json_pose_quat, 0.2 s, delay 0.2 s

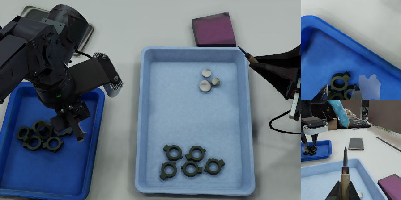R 461 -175 119, 32 95 -1, 95 -32 -4, 10. L 398 147 59, 3 -3 -100, -89 -46 -2, 34. Camera 12 -18 860, 46 3 -89, 0 -100 -3
{"right": {"position": [0.461, -0.175, 0.119], "rotation": [0.420, -0.586, -0.402, -0.564], "gripper": 0.010}, "left": {"position": [0.398, 0.147, 0.059], "rotation": [0.003, 0.854, -0.519, 0.020], "gripper": 0.034}}

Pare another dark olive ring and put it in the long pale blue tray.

{"right": {"rotation": [0.420, -0.586, -0.402, -0.565], "gripper": 0.000}, "left": {"position": [0.398, 0.162, 0.057], "rotation": [0.004, 0.844, -0.537, -0.001], "gripper": 0.033}}
